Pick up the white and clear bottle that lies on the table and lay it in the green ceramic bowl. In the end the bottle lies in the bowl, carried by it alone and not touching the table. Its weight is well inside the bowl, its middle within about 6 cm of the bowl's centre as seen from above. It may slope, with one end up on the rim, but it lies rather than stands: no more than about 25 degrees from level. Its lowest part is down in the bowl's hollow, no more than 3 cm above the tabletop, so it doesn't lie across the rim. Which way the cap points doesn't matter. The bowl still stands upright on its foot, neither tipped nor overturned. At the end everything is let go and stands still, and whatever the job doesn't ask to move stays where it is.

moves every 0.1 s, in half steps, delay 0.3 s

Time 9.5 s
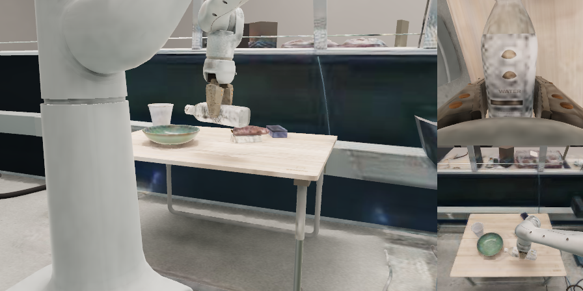C513 R499539518495600503449500414064e521419440

R443494556502482506490
R442494554502482504490
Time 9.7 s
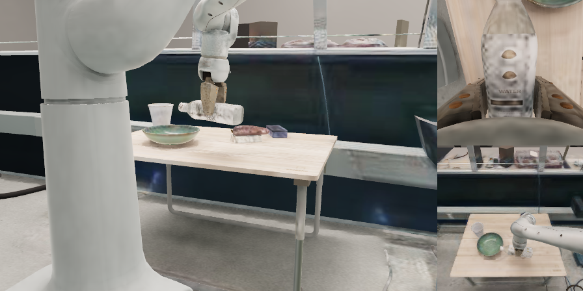C513 R494538523493600503453500412064e520420445

R442496554502484504490
R444498558502484506490
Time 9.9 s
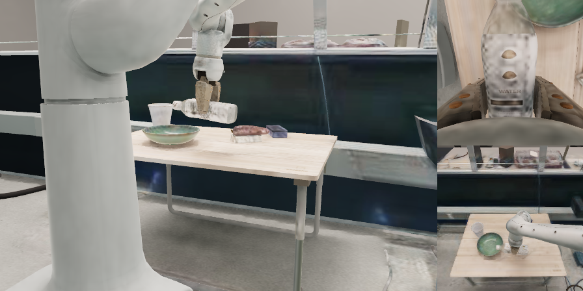C513 R489538529491600504458500409064e520421450

R445500555502484506490
R447502554502484506490
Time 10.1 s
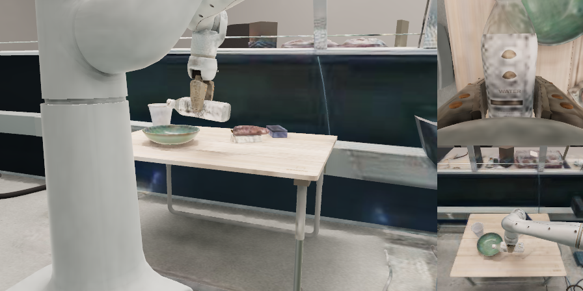C513 R485537533490599504462500407064e519422453

R445504555502484504490
R447506554502486504490
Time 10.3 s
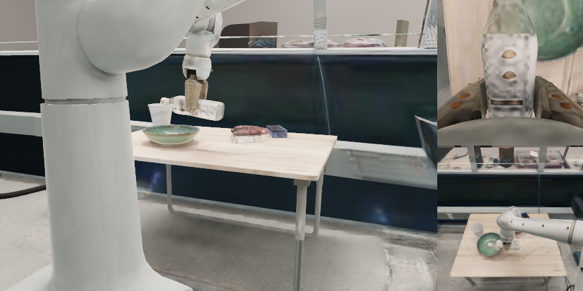C513 R479537540488599504469500405064e518425460

R444510553502486504490
R448514554502488504490
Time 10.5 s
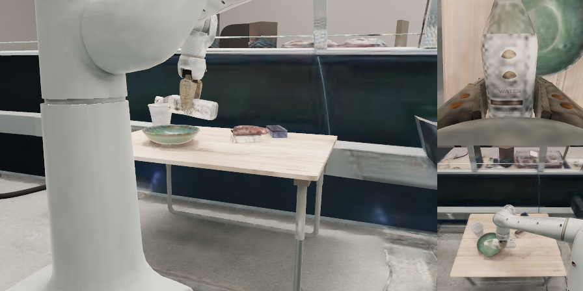C513 R474537545486599504474500403064e517427466

R448516552502488504490
R451526548501488502490
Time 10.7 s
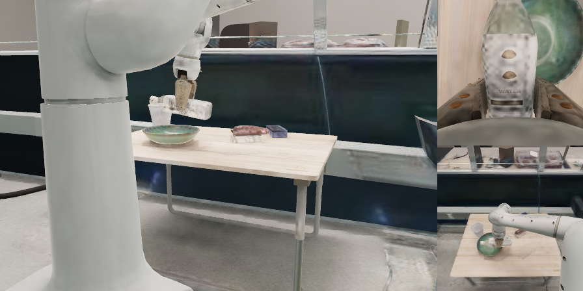C513 R469538551485599504478501402064e515429471

R452536546499490503490
R456536540499492503490
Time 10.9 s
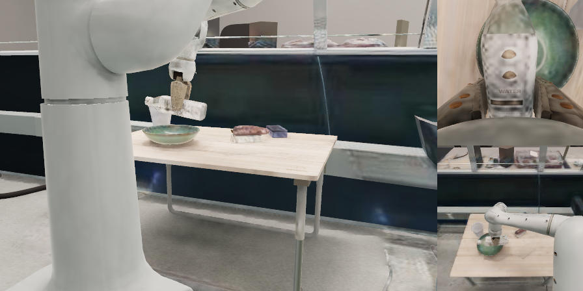C513 R464539556483598504482501402064e513432477

R469524526501494502490
R482526514
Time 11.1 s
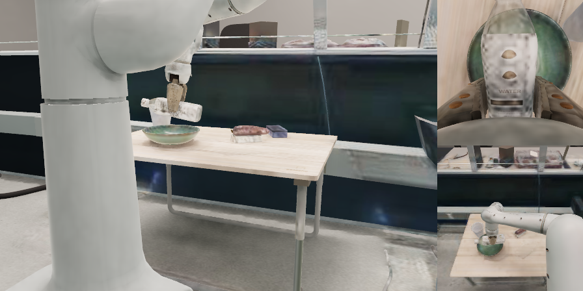C513 R460542561482598504486502401064e511435482

R491530510
R492530507
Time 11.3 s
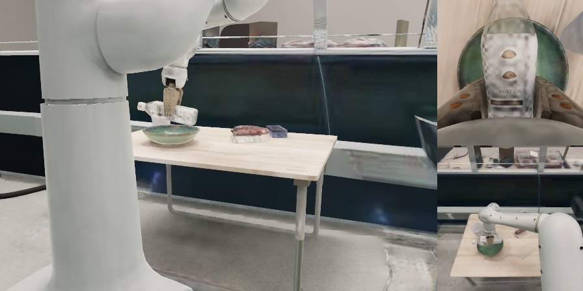C513 R456545564482598503488501401064e509438487

R492524507
R493520505
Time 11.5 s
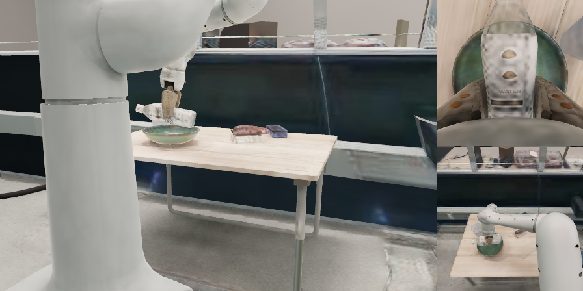C513 R455548565481598504489502401064e509440489

R493516505
R495512504
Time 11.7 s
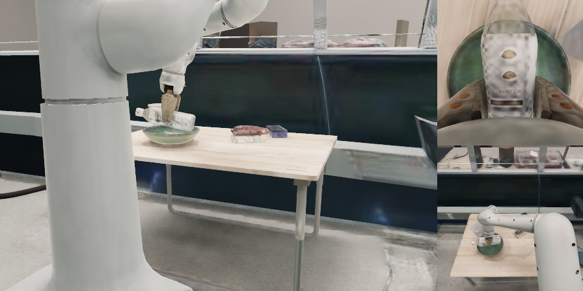C513 R454551566481598504489502401064e508441490

R496510506
R498510505
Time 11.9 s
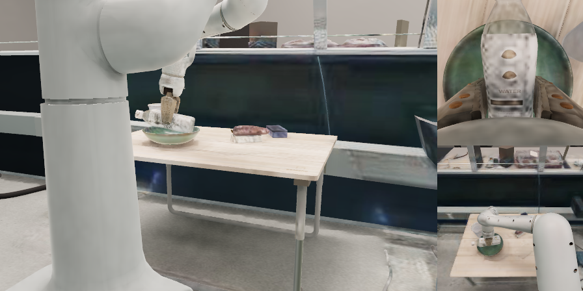C513 R454553566481598504489501401064e508443491

R495510504
R495510504
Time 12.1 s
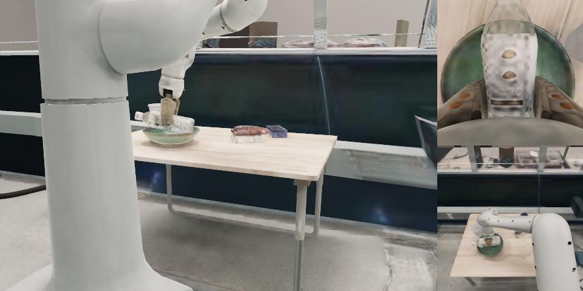C513 R453554567481598503489501401064e508443492

R497506503
hold
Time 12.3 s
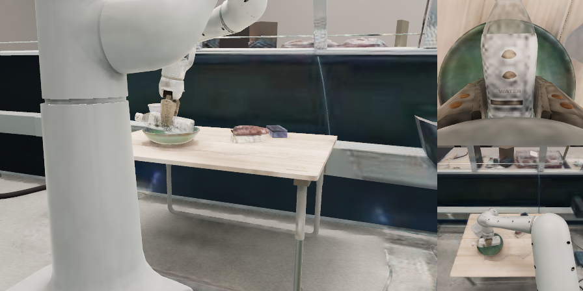C513 R453555567481598503489501401064e508444493

hold
R500498504
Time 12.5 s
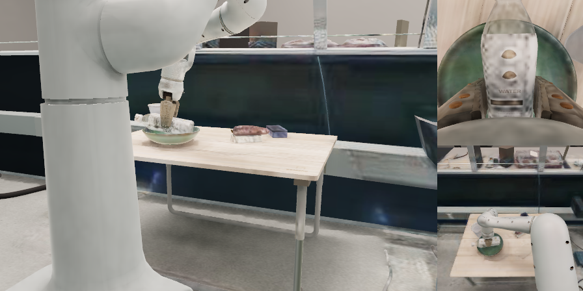C513 R453556567481598503489501401064e508444493

hold
hold
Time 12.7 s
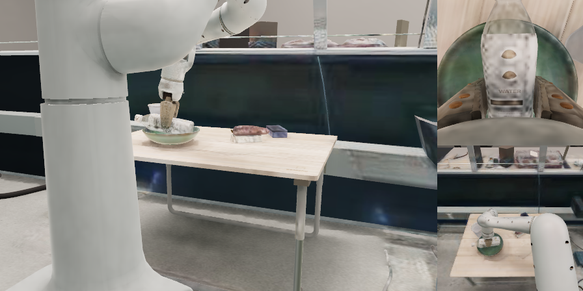C513 R453556567481598503489501401064e508445493

hold
hold
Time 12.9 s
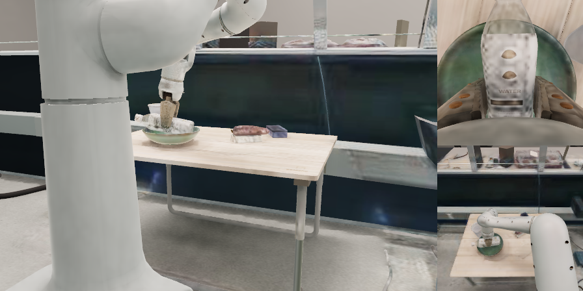C513 R453556567481598504489501401064e508445493

R500500500500500500540
R500500500500500500540
R499500498500500500534
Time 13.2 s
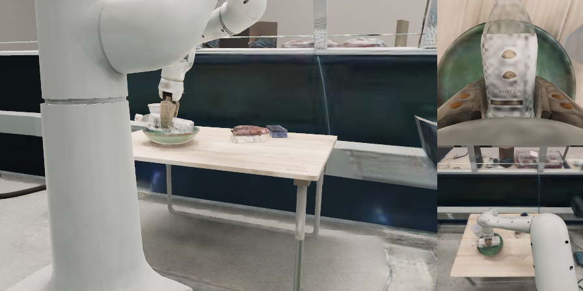C513 R453556568481598504489502401064e508445493

R499500498500500500515
hold
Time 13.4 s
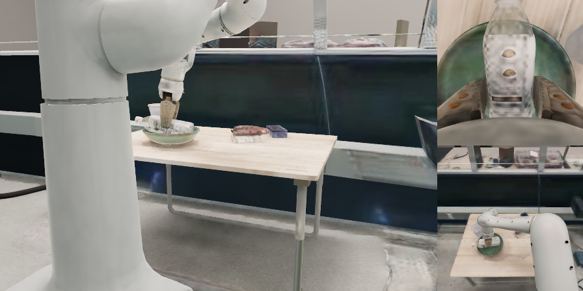C513 R453556568481598504489502401080e508445493

hold
hold
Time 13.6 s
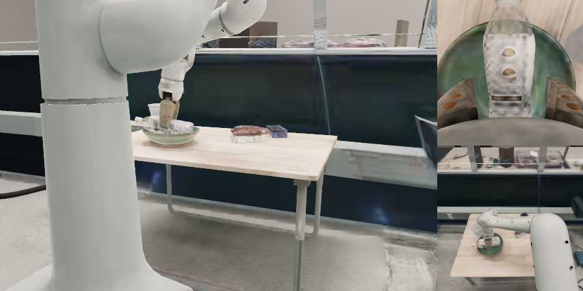C513 R453556568481598504489502401103e508445493

hold
R506472500
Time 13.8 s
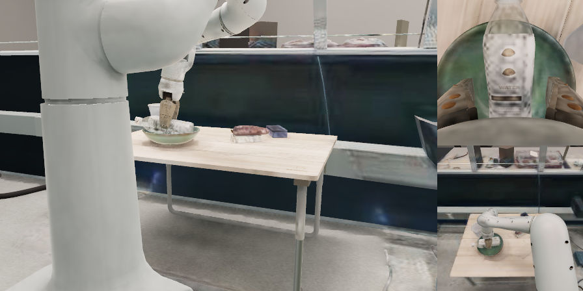C513 R453556567481598504489502401105e508445493

R511446500
R516414502
R520394501
R522386502
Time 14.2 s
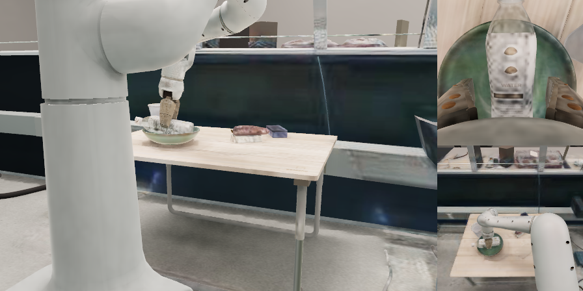C513 R453554567482598503489501401105e508443492

R522386502
R514430503
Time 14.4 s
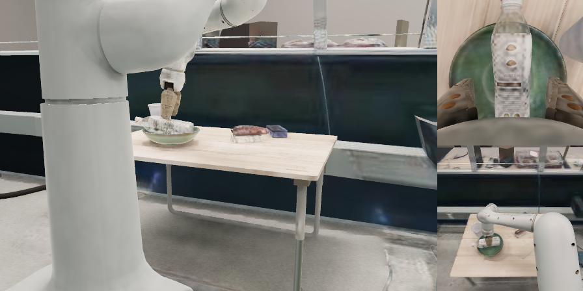C513 R455545566481598503489500401105e508439489

R503472503
R497494499
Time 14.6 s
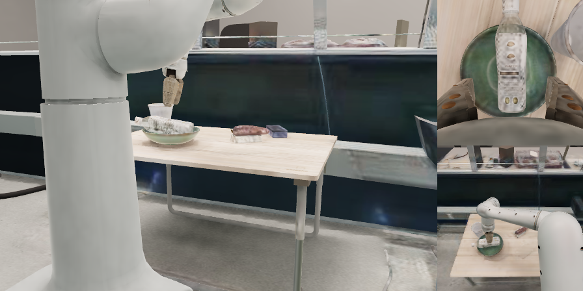C513 R457534566482598503489501401105e508435486

R497496499
hold
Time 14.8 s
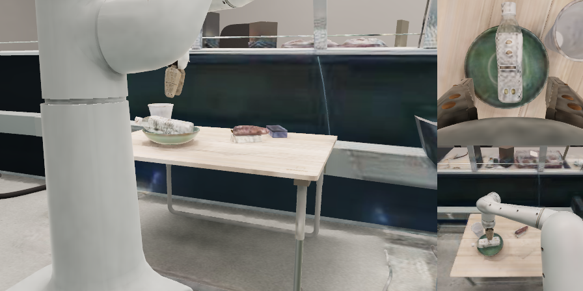C513 R458528567482598504489502401105e508432483

hold
hold
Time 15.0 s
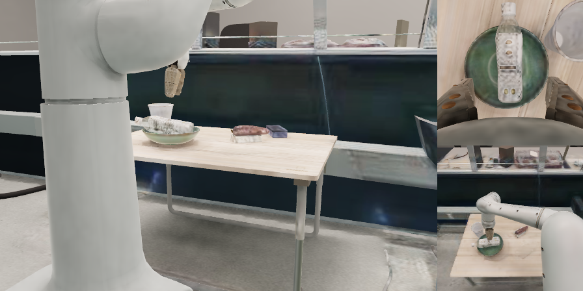C513 R458528567482598504489502401105e508432483

hold
hold
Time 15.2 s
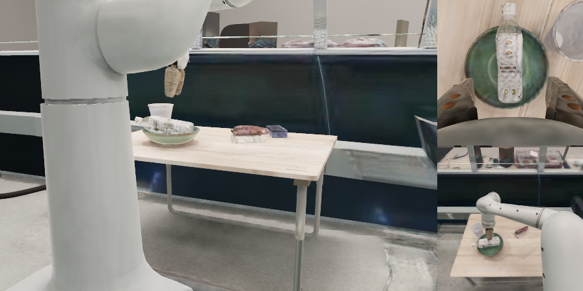C513 R458528567481598504489502401105e508432483

hold
hold
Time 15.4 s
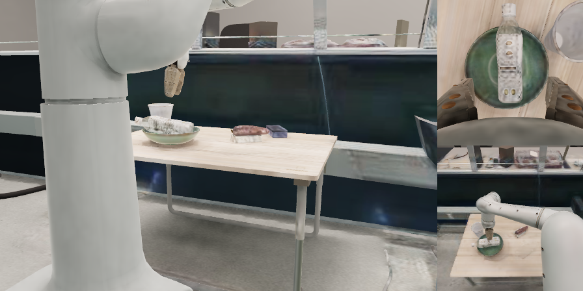C513 R458528567481598504489502401105e508432483

hold
hold
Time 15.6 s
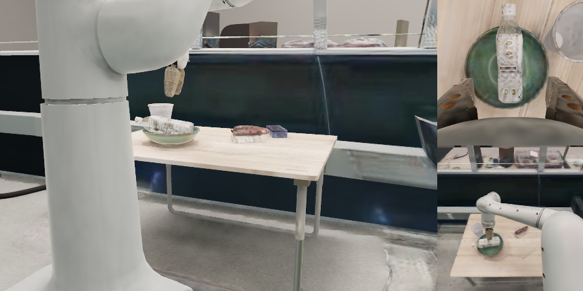C513 R458528567481598504489502401105e508432483

hold
hold
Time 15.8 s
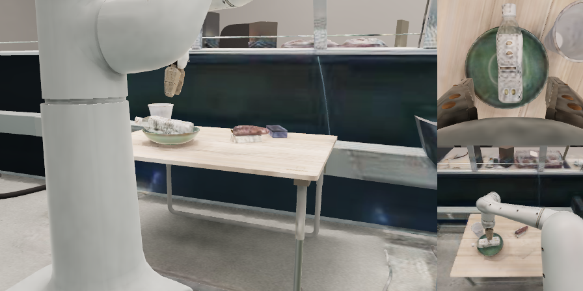C513 R458528567481598504489502401105e508432483

hold
hold
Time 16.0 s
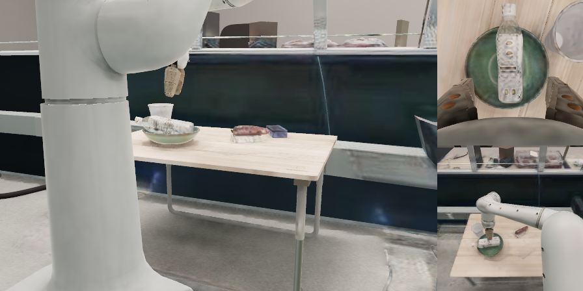C513 R458528567481598504489502401105e508432483

done
